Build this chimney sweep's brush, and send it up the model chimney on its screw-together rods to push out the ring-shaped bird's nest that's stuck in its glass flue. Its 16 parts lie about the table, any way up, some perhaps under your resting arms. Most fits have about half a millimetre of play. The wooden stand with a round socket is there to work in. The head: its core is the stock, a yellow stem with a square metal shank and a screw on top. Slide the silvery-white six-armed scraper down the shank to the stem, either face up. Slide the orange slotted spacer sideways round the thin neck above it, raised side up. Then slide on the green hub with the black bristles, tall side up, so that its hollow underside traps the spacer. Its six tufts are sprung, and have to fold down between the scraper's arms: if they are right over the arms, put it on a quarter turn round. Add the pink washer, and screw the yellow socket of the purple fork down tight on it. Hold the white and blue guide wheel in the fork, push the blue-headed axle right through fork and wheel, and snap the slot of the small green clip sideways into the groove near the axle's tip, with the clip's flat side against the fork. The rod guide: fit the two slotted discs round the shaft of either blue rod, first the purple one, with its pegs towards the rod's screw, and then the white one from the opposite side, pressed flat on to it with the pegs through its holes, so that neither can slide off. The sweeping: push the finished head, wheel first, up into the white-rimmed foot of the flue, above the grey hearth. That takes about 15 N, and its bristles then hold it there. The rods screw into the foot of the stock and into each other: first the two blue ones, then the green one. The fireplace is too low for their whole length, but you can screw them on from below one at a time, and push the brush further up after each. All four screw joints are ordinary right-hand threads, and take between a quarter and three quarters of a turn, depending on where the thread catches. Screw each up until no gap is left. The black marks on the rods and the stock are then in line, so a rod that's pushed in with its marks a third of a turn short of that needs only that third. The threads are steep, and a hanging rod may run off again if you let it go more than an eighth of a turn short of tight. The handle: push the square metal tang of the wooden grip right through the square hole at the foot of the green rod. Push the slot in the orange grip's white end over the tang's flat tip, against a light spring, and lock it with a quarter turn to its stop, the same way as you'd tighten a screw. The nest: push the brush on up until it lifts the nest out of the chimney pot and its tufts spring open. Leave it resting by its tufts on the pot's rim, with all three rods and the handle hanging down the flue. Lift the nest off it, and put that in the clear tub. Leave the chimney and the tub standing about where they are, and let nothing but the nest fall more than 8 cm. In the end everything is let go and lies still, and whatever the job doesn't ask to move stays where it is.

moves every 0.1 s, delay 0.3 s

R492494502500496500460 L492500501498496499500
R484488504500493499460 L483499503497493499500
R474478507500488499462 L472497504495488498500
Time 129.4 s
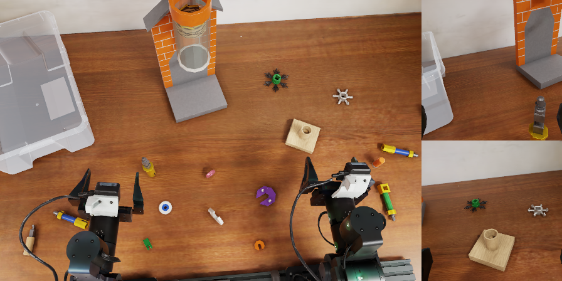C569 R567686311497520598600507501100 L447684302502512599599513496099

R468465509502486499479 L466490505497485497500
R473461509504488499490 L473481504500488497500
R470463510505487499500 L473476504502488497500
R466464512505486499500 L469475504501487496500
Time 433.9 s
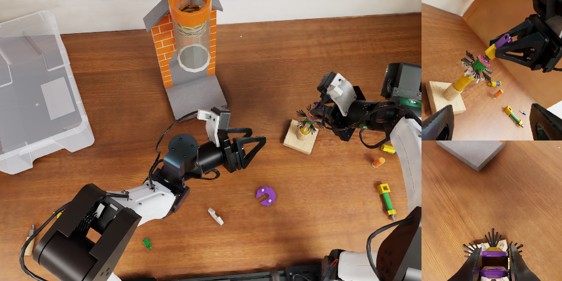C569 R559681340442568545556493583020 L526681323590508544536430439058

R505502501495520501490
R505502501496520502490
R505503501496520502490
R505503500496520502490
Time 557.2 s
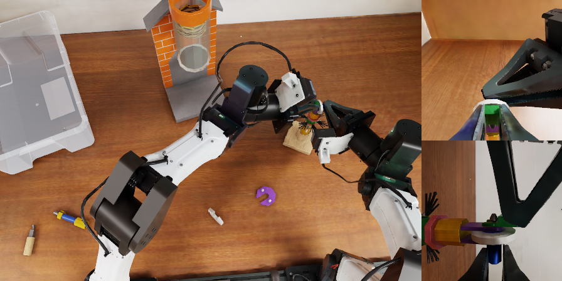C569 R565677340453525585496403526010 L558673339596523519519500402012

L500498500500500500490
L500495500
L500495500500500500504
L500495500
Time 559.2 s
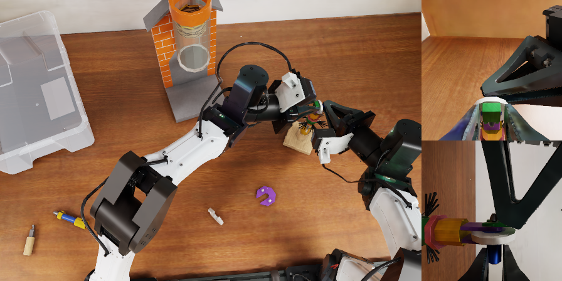C569 R565677340453524585496403526010 L558674338595525518519499402026

L501490502503500498500
L501490502503500497500
L501490502503500497500
L501490502503500498500
L501490501503500498500
L501490502503500497500
L501490502503500497500
L501490501503500498500
L501490501503500498500
L501490502503500497500
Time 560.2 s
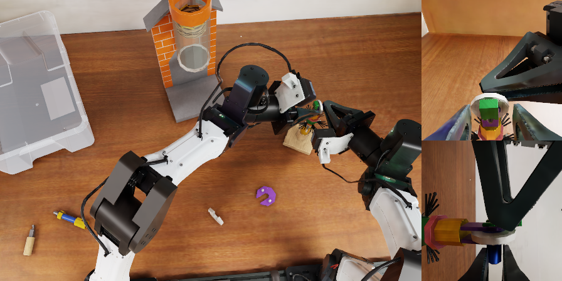C569 R565677340452524585496403526010 L558675338595525518519498402033

L501490502503500497500
L501490501503500498500
L501490501503500498500
L501489502503500497500
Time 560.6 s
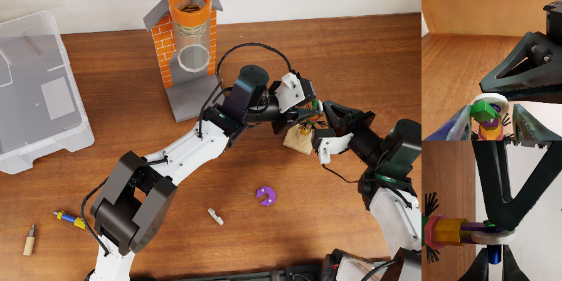C569 R565677340452524585496403526010 L558675338595525518519498402033

R500500500500500500522 L501490502503500497500
R500500500500500500522 L501490501503500498500
R500500500500500500516 L501490501503500498500
L501489501503500497500
L501490501503500497500
L501490501503500498500
L501490501503500498500
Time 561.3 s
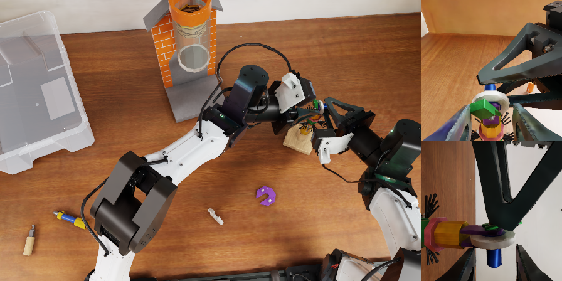C569 R565677340452524585496403526031 L558675338595525518519498402033

L501490501503500497500
L501489501503500497500
L501490501503500498500
L501490501503500498500
L501490502503500497500
L501490501503500497500
L501490501503500498500
L501490501503500498500
L501490502503500497500
L501490501503500497500
L501490501503500498500
L501490501503500498500
R505497491 L493480500503500497500
R510495483 L486471499503500498500
R513488478 L473466498504503497500
R511484476503499498500 L462456498507506495500
R507486478503498498500 L458449499509508493500
R504479485504497497500 L465467501510511491500
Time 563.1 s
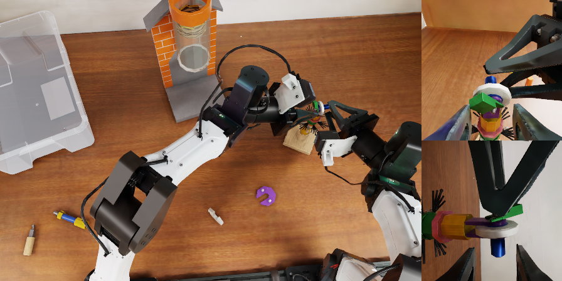C569 R567677337454526585498404528031 L557677337594529517519495402033

R501474491504497498500 L475490500509514490500
R501472497505497497500 L484501497507512492500
R502470500507498496500 L495517498504510493511
R502473500505499497500 L503529499502508494511
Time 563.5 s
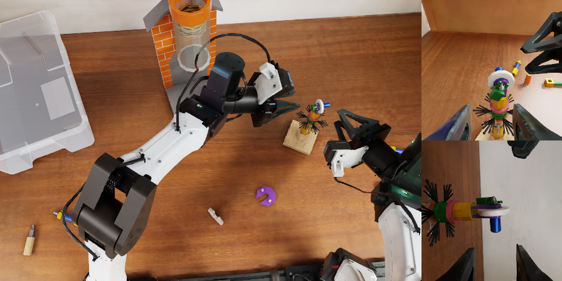C569 R570674331454528584499405531031 L546671340596525514515497401033

R501476499505499497500 L505533501500506495505
R502479500505499497500 L504537499499505495500
R502484500505499497500 L505535497499505494500
R502487500504499498500 L504532496498505495500
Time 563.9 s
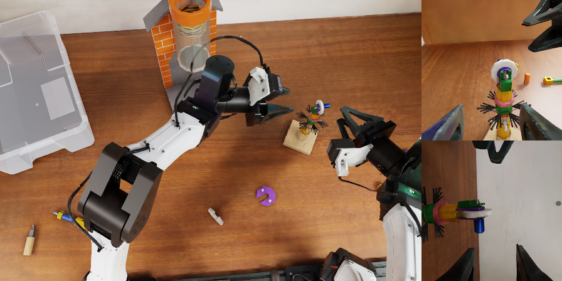C569 R570669330453527584498405530031 L545677342598518508507502400043

R502488500504500498500 L502535493497505496500
R502488500504500498500 L502532491499505496500
R502488500504500498500 L502528490499505496500
R502488500504500498500 L503524489498505496500
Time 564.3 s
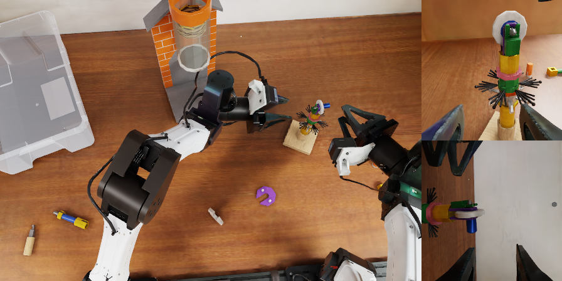C569 R570668330452526584498404529031 L547690343599513506505502400043

R502488500504500498500 L504518488499504497500
R502490500503500498500 L504514488499504497500
R502493501 L504510490500504497500
R501496500 L502507492500503498500
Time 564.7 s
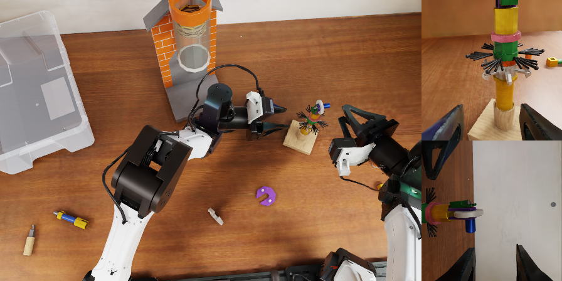C569 R570667330453526584497404528031 L548701342600509504503502400043

L504503493500503498500
L506497494501503498500
L509496495501503498500
L510495497502502498500
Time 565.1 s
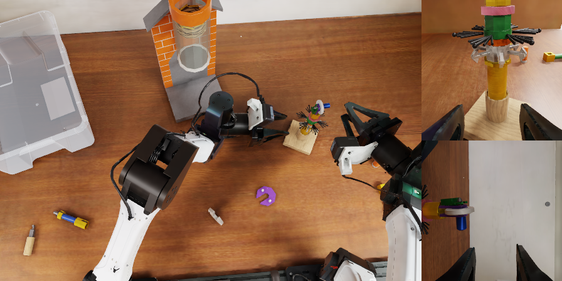C569 R570665330453525585496403526031 L549706340600508502502500400043

L510493499502502497500
L508490502503501497500
L506488504504500497500
L504486505505500497500
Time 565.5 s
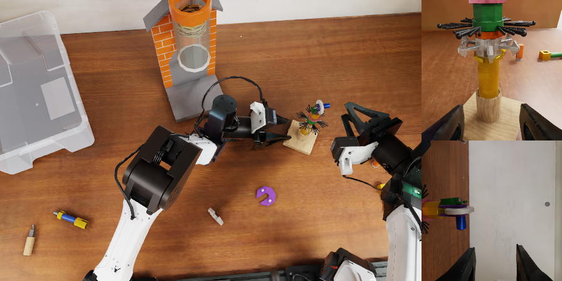C569 R570665330453525585496403526031 L551708338600509500500498400043

L504486505505500497500
L504486505505500497500
L504486506505500497500
L504486506505500497500
L503488504504500497500
L502491503503500497500
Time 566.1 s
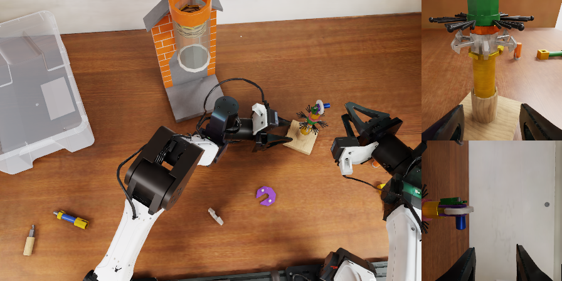C569 R570664330453525585496403526031 L552708337600509499500497400043

L502491503503500498500
L502492503503500498500
L502492503503500498500
L502492503503500498500
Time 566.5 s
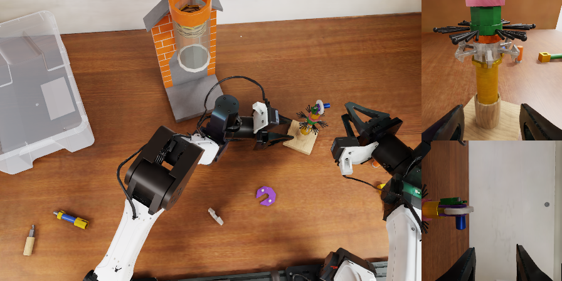C569 R570664330453525585496403526031 L552707338600508499500499400043

L502492503503500498500
L502492503503500498500
L501493502
L501495501
L501497500
L501497500
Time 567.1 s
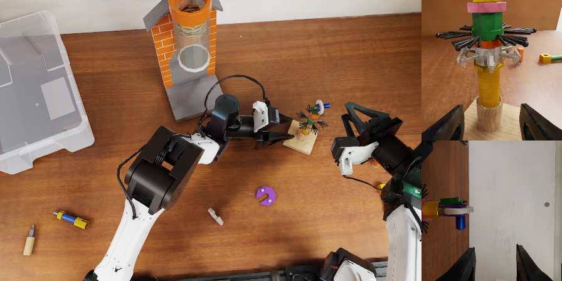C569 R570664330453525585496403526031 L552706338600507500500500400043

L500498500
L500497500
hold
hold
hold
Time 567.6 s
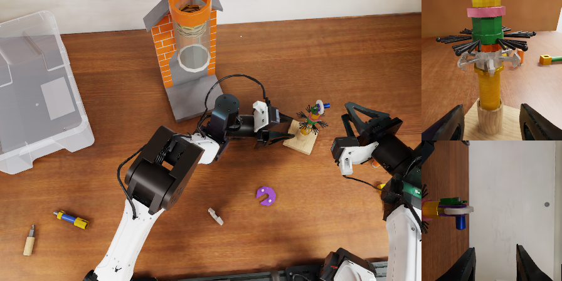C569 R570664330453525585496403526031 L553706338600507500500501400043

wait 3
L507500501
L514501501500501500500
L513502500
L512507499
L510510500497501502500
L510510502497501502500
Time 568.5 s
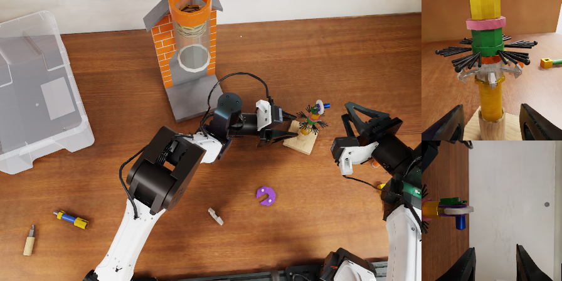C569 R570664330453525585496403526031 L555704338600505498498503400043

L508508501
L507507501
L507507501
L508508501
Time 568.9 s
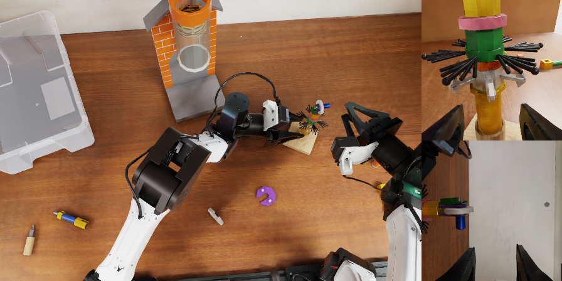C569 R570664330453525585496403526031 L559705338600506497497502400043

L509508500498501501500
L506508500
L503507500
L500507500
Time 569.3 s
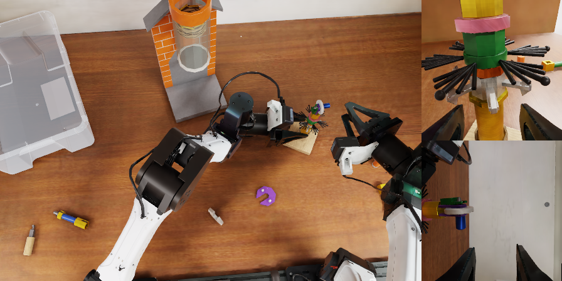C569 R570664330453525585496403526031 L561705338600505496496503400043

L500506501
L500506501
L500506501
L500507500
L500507500
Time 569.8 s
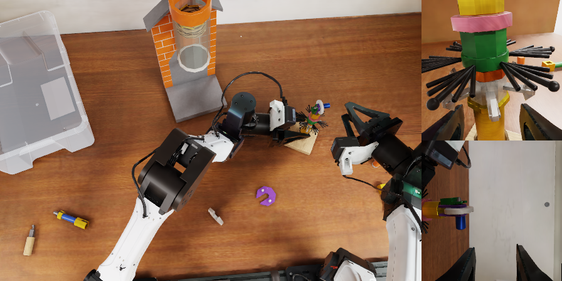C569 R570664330453525585496403526031 L562705338600505495495503400043

L500506500
L500505500
L500504500
L500503500
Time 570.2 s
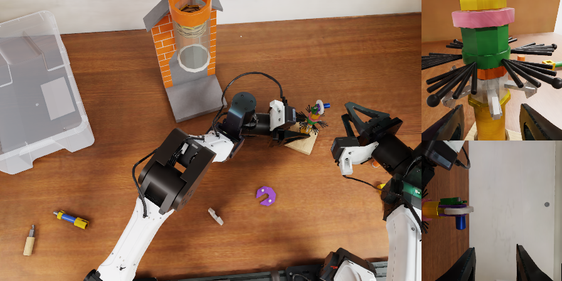C569 R570664330453525585496403526031 L563706339600506495495502400043

L500502500
L500502500
L500502500
L500502500
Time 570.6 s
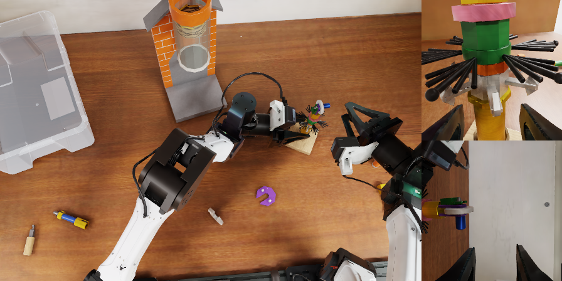C569 R570664330453525585496403526031 L563706339600506495495502400043

hold
hold
hold
hold
hold
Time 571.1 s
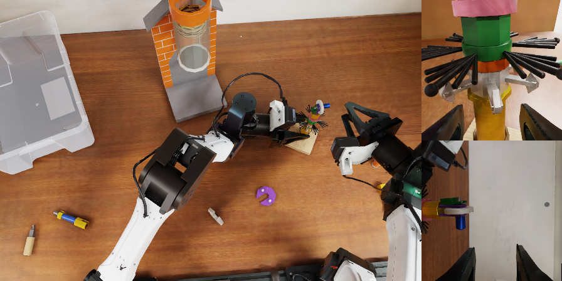C569 R570664330453525585496403526031 L563707338600506495495501400043

L500500500500500500468
L500500500500500500468
L500500500500500500485
L499500500500500500491
L499500500500500500491
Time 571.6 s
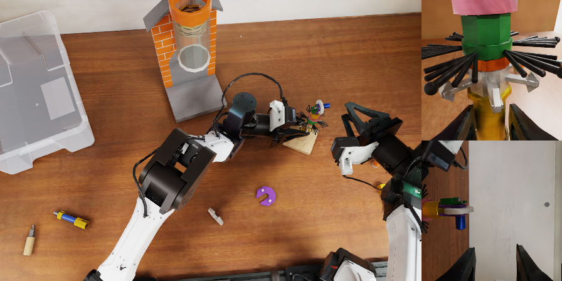C569 R570664330453525585496403526031 L563707339600506496496501400024

L499500500500500500491
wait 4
L499493499
L499485499501500500490
L499482499
L499479498
L499476498
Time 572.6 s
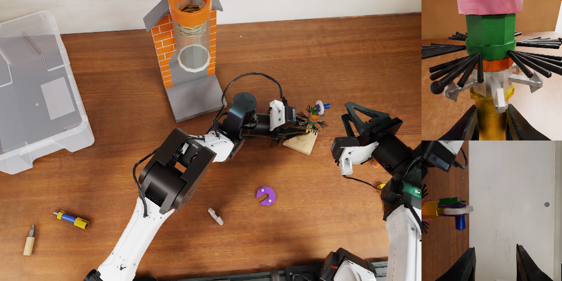C569 R570664330453525585496403526031 L563707339600506496496501400021

L498474498503500498490
L498471498503500498490
L498468497503500498490
L498468497504500498490
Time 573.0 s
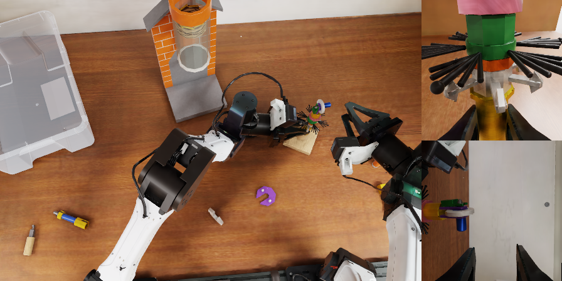C569 R570664330453525585496403526031 L563707339600508496496499400021

L498468497504500497490
L498471498504501497490
L498475498503501497490
L499476498503501497490
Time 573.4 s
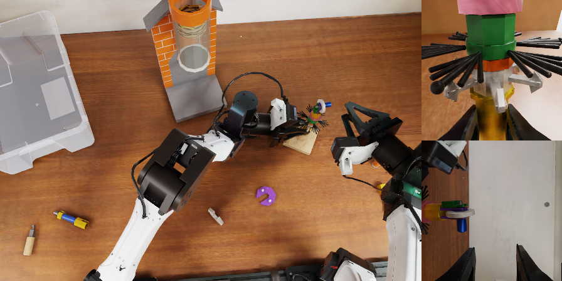C569 R570664330453525585496403526031 L563707339600509497497498400021

L499476498503501497490
L499476499503501497490
L499476498503501497490
L499476498503501497490
L499476498503501497490
L499476498503501497490
L499476498503501497490
L499477498503501498490
L499477499503501498490
L500478500503501497490
L500478500504501497490
L500478500504501497490
L500478500504501497490
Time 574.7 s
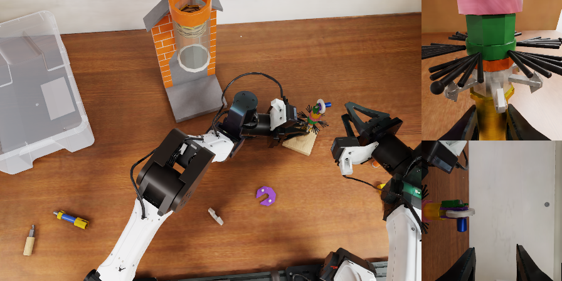C569 R570664330453525585496403526031 L562707339600509497497497400021

L500478500504501497490
L500478500504501497490
L500478500504501497490
L500479500504501497490
L501481501504501497490
L501489501502500498490
L500507501
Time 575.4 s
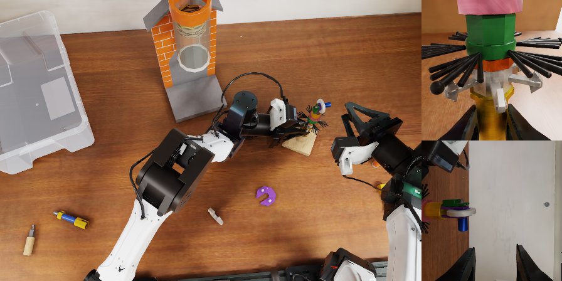C569 R570664330453525585496403526031 L562705338600509496497498400021

L500519501497500503490
L500521501497500503490
L500520501497500503490
L500520502498499503490
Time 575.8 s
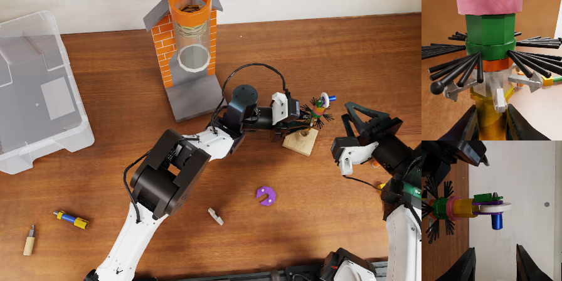C569 R570664330453525585496403526031 L563696338600505496496503400021

L500520502498499503490
L500520502497499503490
L500500500500500500490
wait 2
L500509500
L500516501498500502490
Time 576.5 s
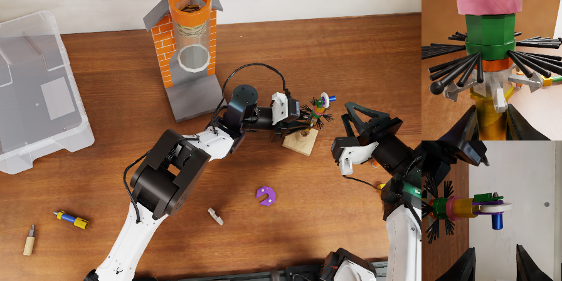C569 R570664330453525585496403526031 L563695338600504496496504400021

L500517500497500502490
L500517501497499502490
L500517501497499502490
L490520506497496502490
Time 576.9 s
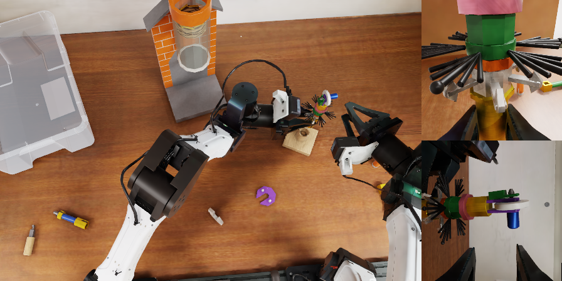C569 R570664330453525585496403526031 L563692338600503495495506400021

L479523511497493503490
L468528514496490504490
L459526521496487503490
L456523524497486502490
L470519518497489502490
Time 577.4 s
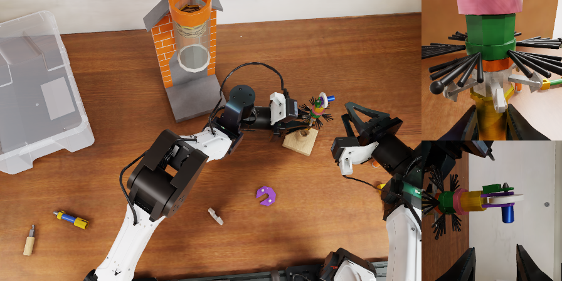C569 R570664330453525585496403526031 L560694337600503496496505400021

L471521515496489503490
L466522513497488503490
L460523513497486502490
L467521514497488502490
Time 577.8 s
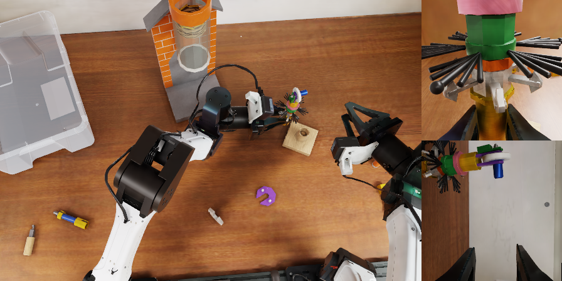C569 R570664330453525585496403526031 L548697343600504507506504400021

L466522513496487503490
L463522510496487503490
L457521509496485502490
L466520510496488502490
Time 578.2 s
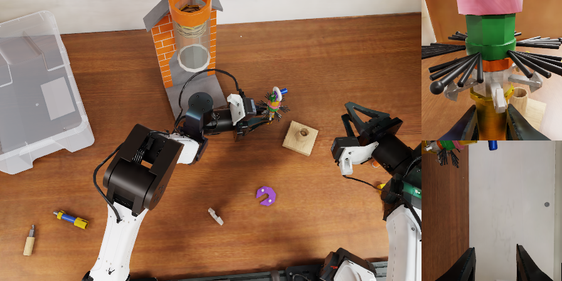C569 R570664330453525585496403526031 L537700345599504516516503401021

L466521508495487502490
L463520504496486502490
L455521503495485502490
L465519505495487502490
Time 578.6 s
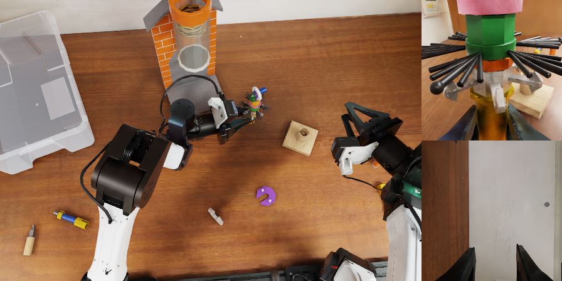C569 R570664330453525585496403526031 L526702346596504526526503404021

L464519504495487502490
L463518500496487502490
L459519499495486502490
L468518501495488502490
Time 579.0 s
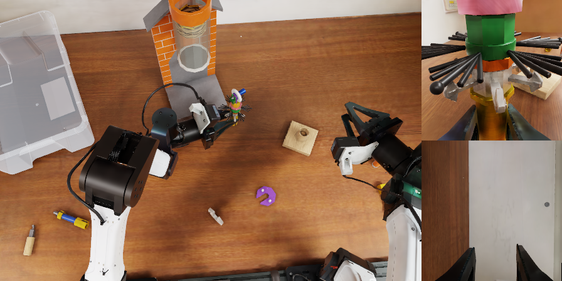C569 R570664330453525585496403526031 L515703345593505537537502407021

L474518508496490502490
L478518511496492501490
L478519513496492501490
L480520512496493501490
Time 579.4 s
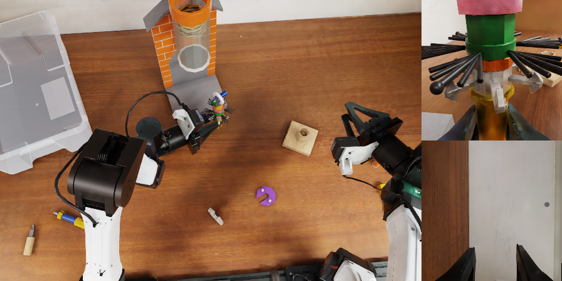C569 R570664330453525585496403526031 L505705344589506545545501411021

L485522510495495502490
L489522510495496502490
L491523512495496502490
L492522513496497502490
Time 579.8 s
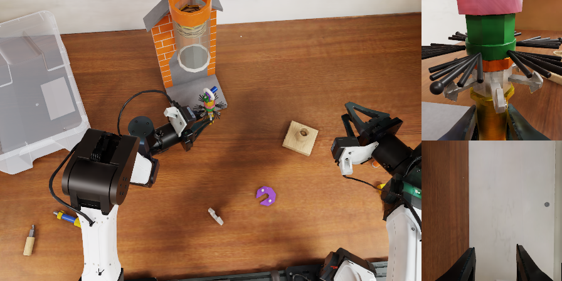C569 R570664330453525585496403526031 L500704347587505550550502413021

L492522515497497501490
L492525514496497501490
L494528510495498502490
L495530507494498502490
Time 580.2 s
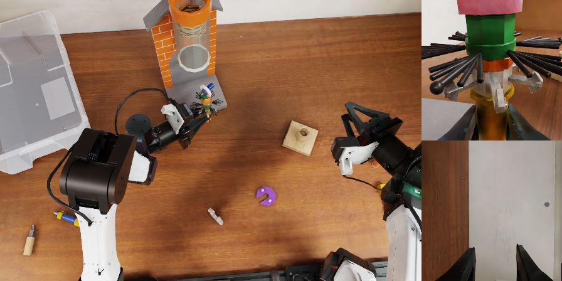C569 R570664330453525585496403526031 L498704349586505551551502414021

L496530505494499502490
L496530505494499502490
L496531504494499502490
L496531504494498502490
